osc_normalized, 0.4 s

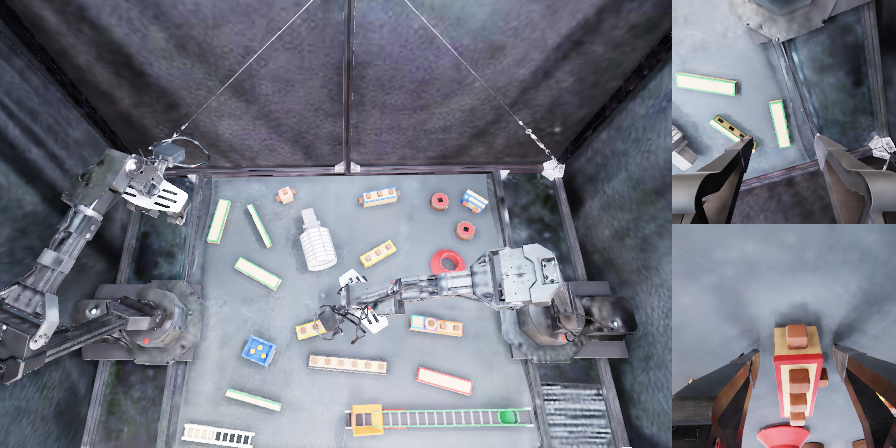R 44 -52 18, 14 -21 -97, 86 51 1, 55. L 189 402 235, 0 0 -100, 34 94 0, 56. Camera -188 18 1056, 40 2 -92, 0 -100 -2

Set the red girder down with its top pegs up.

[-0.001, 0.003, 0.002, -0.010, -0.003, -0.001, 0.48, 0.000, 0.000, 0.000, 0.000, 0.000, 0.000, -0.90]
